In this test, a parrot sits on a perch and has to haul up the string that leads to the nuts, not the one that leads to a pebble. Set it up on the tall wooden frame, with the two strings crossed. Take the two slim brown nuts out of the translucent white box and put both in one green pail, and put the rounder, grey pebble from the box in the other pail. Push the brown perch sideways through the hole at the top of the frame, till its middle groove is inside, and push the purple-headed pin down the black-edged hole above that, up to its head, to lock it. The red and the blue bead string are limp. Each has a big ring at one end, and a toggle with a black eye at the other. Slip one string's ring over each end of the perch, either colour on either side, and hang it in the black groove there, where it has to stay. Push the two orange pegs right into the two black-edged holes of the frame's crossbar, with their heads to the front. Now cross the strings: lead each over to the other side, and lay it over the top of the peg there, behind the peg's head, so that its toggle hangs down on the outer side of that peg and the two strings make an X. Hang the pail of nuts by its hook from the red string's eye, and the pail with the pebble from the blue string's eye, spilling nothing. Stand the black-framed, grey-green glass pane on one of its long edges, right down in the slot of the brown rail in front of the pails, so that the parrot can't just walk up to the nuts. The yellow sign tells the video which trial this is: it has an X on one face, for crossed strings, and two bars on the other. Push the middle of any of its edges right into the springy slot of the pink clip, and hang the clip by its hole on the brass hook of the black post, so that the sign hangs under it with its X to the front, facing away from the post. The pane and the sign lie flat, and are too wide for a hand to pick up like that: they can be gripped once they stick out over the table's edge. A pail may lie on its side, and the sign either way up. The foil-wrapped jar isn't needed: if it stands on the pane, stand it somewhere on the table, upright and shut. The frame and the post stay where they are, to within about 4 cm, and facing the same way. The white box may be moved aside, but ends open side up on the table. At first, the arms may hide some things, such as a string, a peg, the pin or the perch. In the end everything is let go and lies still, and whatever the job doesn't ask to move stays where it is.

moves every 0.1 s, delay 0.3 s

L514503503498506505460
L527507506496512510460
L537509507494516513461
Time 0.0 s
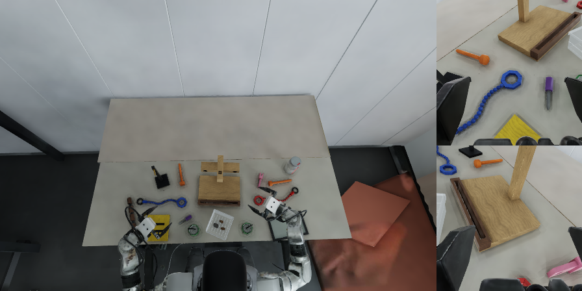C563 R540744311425535556552479582082e575738241 L448744293561542568568516429082e432734220

L538510505493517514481
L536509503493516514492
L535508502493516514500
L533508501493516514500
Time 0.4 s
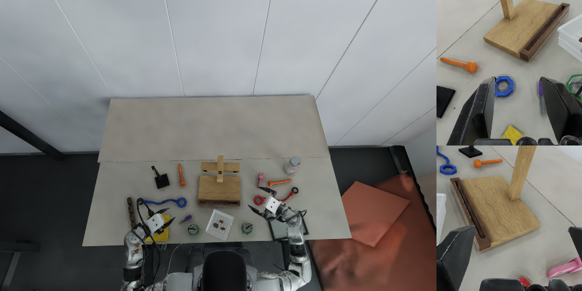C563 R540744311425535556552479582082e575738241 L457745295565551557556520419034e430731225

L532508500493516514500
L530509498492516514500
L529509496491515514500
L526511494490515515500
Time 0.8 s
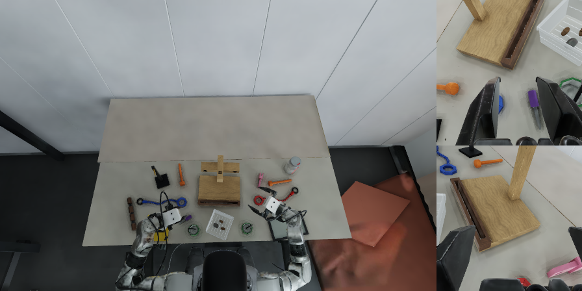C563 R540744311425535556552479582082e575738241 L469747296564565541534524409029e427725236

L524513491490515515500
L522515490490514516500
L521515490491514517500
L520516489491514517500
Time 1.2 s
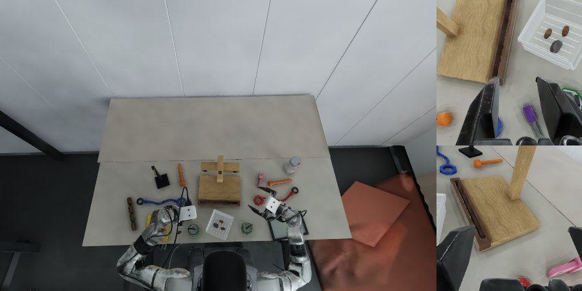C563 R540744311425535556552479582082e575738241 L480747296559577524511521403029e428720250

L518518489492514518500
L516521489493512516500
L513521491495509514500
L510518493496507512500
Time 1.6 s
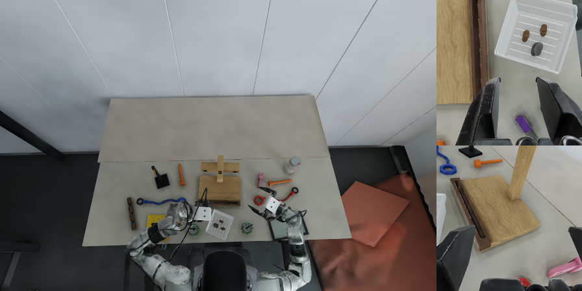C563 R540744311425535556552479582082e575738241 L489750292547588505488513402029e435718263

L506511498498504508500
L504508500499503506500
L503507501500502504500
L505506501501503504500
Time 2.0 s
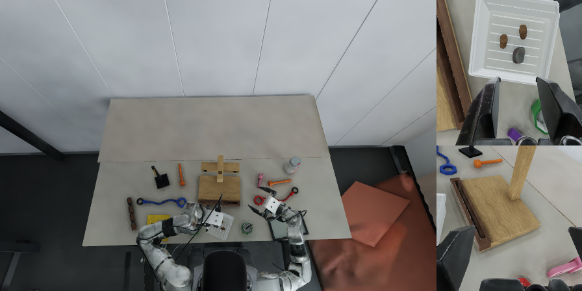C563 R540744311425535556552479582082e575738241 L494757287534594493474503404029e442718271

L504505502502502503500
L505504502502502503500
L505504503502501503500
L505504503502501503500
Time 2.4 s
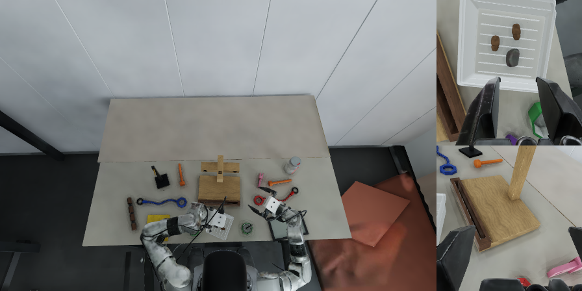C563 R540744311425535556552479582082e575738241 L495761285528595489470498405029e445719273

L503502504
L502499505
L502497506
L502497506
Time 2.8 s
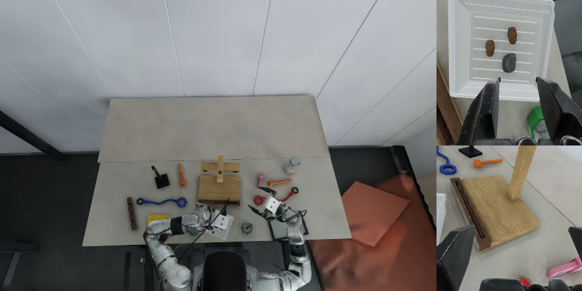C563 R540744311425535556552479582082e575738241 L497763284525596487468496405029e447720274

L502497506
L501496506
L501497504
L501498503
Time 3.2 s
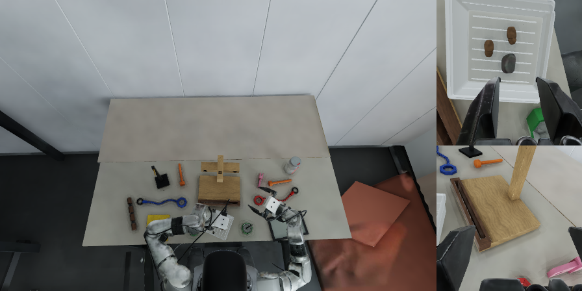C563 R540744311425535556552479582082e575738241 L497763284524596488468496405029e447720274

L500499502
hold
hold
hold
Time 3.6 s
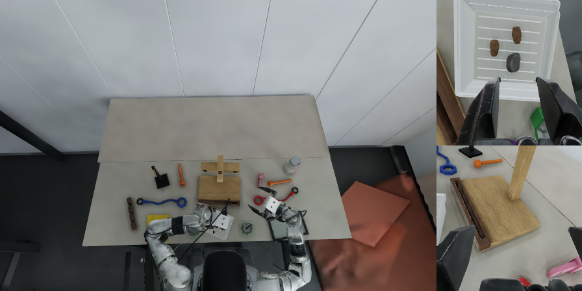C563 R540744311425535556552479582082e575738241 L497763285524596490468498405029e448720274

L501509500
L501518500
L501517500
L502516499
L503516499
L503514497
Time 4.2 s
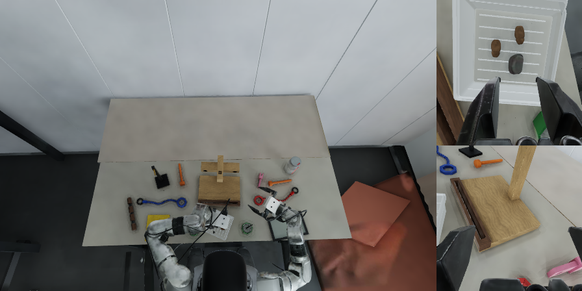C563 R540744311425535556552479582082e575738241 L497766286525596490469498405029e448721274

L502512498
L502511498
L502512497
L502509497
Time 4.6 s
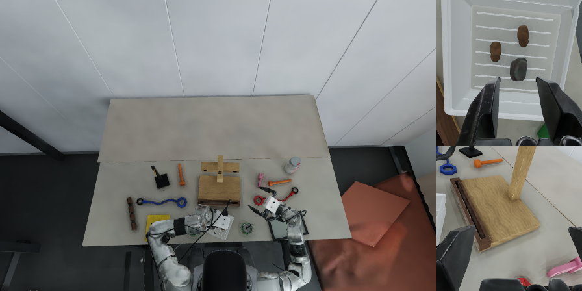C563 R540744311425535556552479582082e575738241 L498770286525596491469499405029e448724274

L502508497
L502509497
L502510497
L502508497
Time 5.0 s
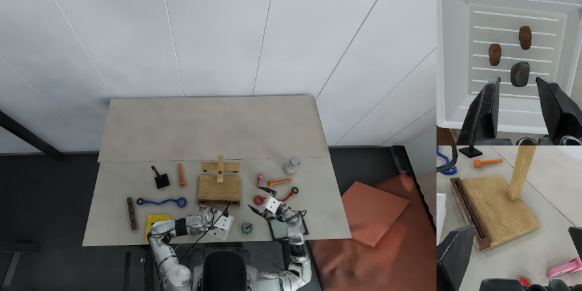C563 R540744311425535556552479582082e575738241 L499773286525597491469499405029e449726273

L502505497
L501503497
L500502497
L500502497
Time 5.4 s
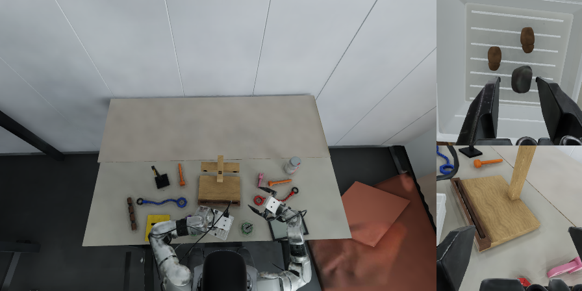C563 R540744311425535556552479582082e575738241 L499776286525597491469499405029e450727273

L500501498
L500501498
L500501498
L500501498
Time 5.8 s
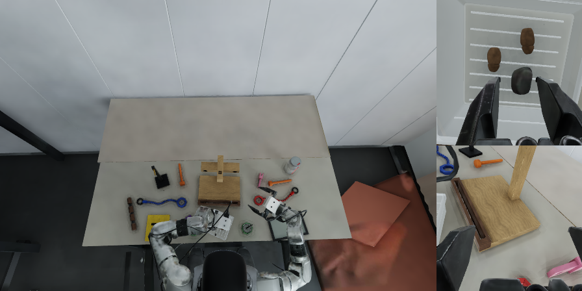C563 R540744311425535556552479582082e575738241 L499776286525597491469499405029e450727273

L500501498
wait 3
L500501499499501500478
L500501499499501500478
L499501498498500501488
L499501498498500501492
L499501498498500501492
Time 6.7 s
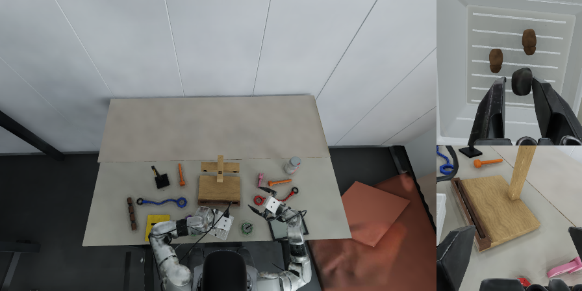C563 R540744311425535556552479582082e575738241 L500776286525596492468500405018e450727273

L499501498499500500492
L499501498
L499501499
L497496499
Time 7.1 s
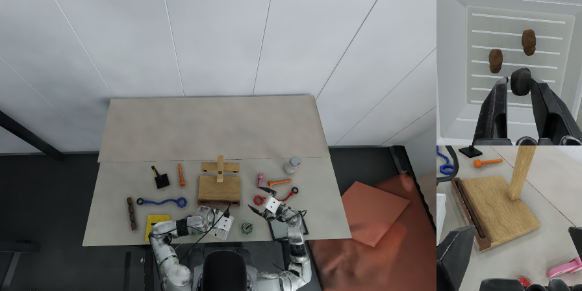C563 R540744311425535556552479582082e575738241 L500776286525596491468500405016e450727273

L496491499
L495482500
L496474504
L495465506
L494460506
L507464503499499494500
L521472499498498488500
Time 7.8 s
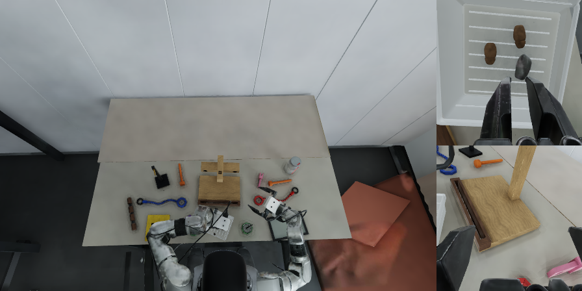C563 R540744311425535556552479582082e575738241 L498771285524596489467497405008e449724273

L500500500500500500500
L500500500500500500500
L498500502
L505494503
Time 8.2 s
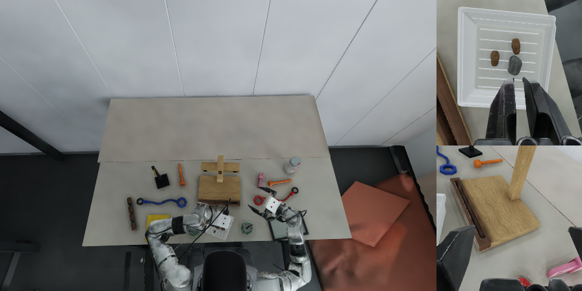C563 R540744311425535556552479582082e575738241 L500762284530595486468496405005e448721274

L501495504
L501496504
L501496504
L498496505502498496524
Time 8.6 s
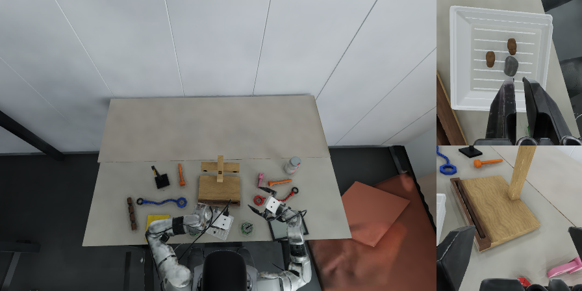C563 R540744311425535556552479582082e575738241 L499763283528595485467495406005e448721274

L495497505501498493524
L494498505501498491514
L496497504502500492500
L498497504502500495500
